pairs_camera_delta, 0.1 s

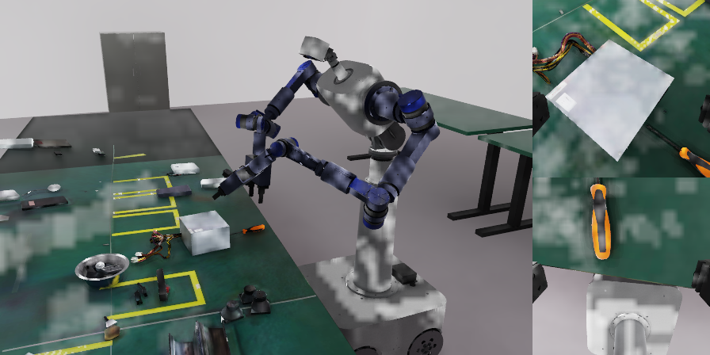R -40 73 1818, -7 96 26, -43 -27 86, 81. L -151 51 1652, -67 50 56, 46 -31 83, 82. Camera 824, 0 -94 -34

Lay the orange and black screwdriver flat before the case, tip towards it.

done
